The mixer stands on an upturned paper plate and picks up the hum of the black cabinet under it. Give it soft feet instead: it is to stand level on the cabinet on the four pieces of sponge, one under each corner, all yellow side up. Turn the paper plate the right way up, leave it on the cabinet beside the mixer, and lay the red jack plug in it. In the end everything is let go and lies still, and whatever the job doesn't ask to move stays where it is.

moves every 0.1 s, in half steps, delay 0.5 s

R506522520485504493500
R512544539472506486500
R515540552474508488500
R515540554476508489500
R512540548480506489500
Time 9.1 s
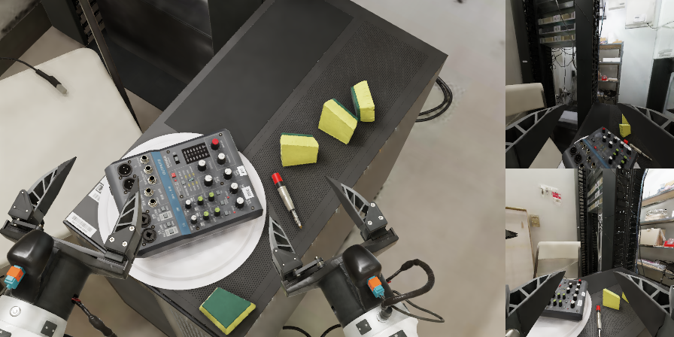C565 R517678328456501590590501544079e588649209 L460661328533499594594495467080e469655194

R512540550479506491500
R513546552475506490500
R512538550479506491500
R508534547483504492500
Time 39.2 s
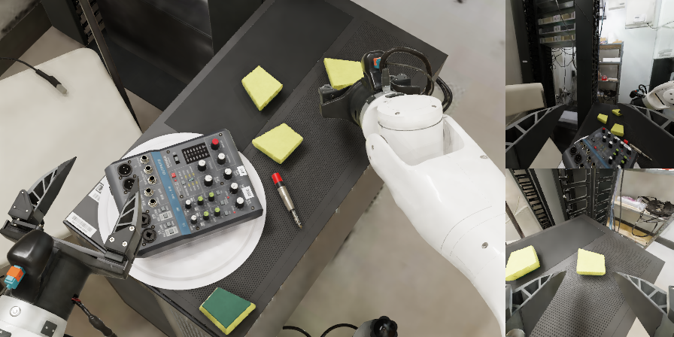C565 R543713389487565575598498519076e578647272 L460661328533499594594495467080e469655194

hold
hold
R491500475504492501500
R481500449510484502500
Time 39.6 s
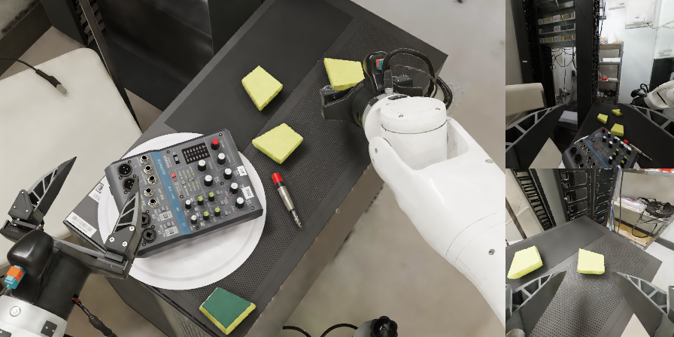C565 R543712389486565575598498519076e581648269 L460661328533499594594495467080e469655194

R475506429510482502500
R472506424508484502500
R473504435506486501500
R473504435506486501500
R472502432507484504500
R473506435505484503500
R475506435506486501500
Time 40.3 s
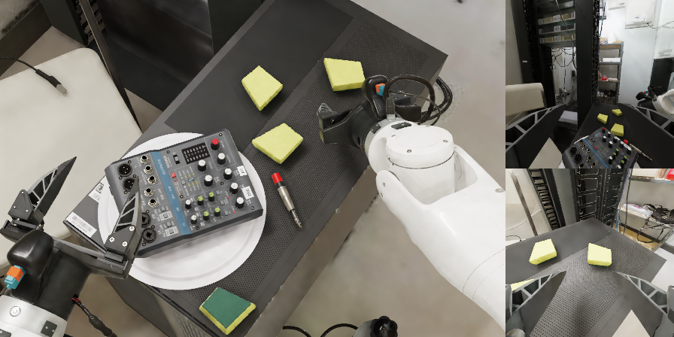C565 R539712379479560577596498528076e586649262 L460661328533499594594495467080e469655194

R472502432507486504500
R473506435505486503500
R474508433505486503500
R470504430507484504500
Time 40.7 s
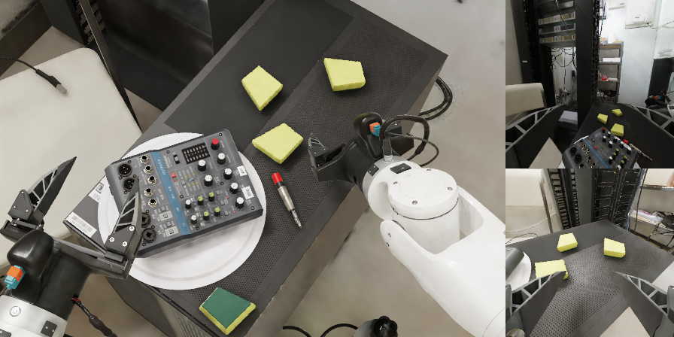C565 R534711367470555578593498537076e593650253 L460661328533499594594495467080e469655194

R474506433505486503500
R473506435505486503500
R470504432505484503500
R473506435503486503500
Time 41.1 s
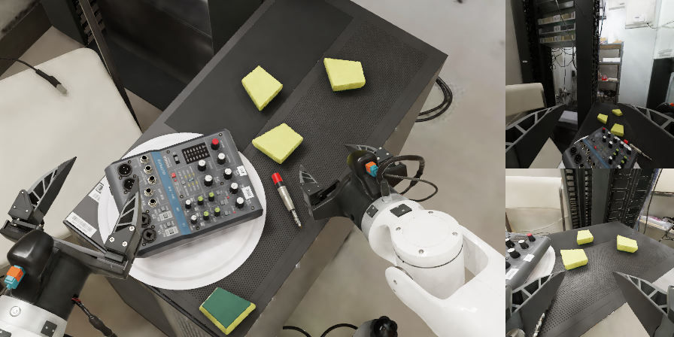C565 R529712355462550578589498545076e597649245 L460661328533499594594495467080e469655194

R473506435505486505500
R470506430507484506500
R474508433505486505500
R472506434503486505500
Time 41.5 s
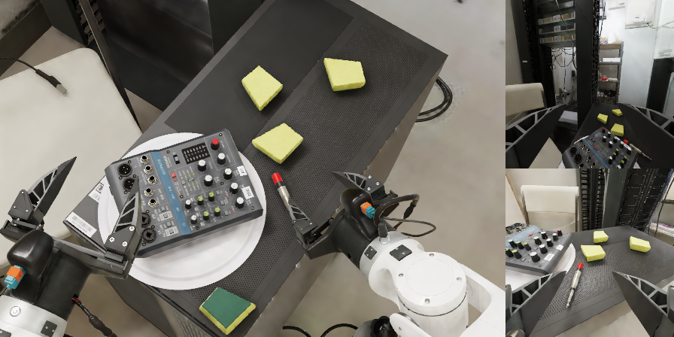C565 R524712342453545576584498554076e601647240 L460661328533499594594495467080e469655194

R470506432505484505500
R471506436505486505500e499498475
R473510435503486505500e497500475
R470510432505486505500
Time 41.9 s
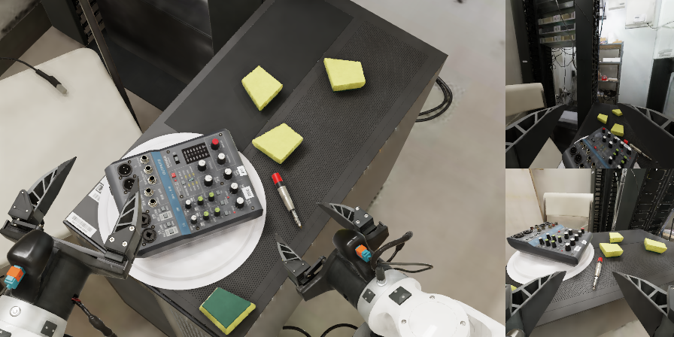C565 R519712329444540573579498562076e604645235 L460661328533499594594495467080e469655194

R473512437503488505500
R474512443501488504500
R476510452503488505500
R477510458503490505500
